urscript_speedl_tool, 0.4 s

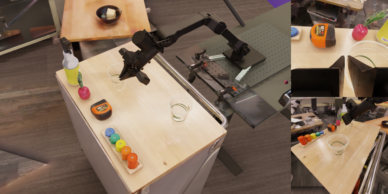R -96 811 789, -72 60 -34, -50 -12 85, 3. Camera 920, 0 76 65, 100 0 0

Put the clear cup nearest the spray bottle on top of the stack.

speedl(in_tool([0.102, -0.008, -0.119, 0.08, 0.15, -0.06]), a=5)
rq_move(255)
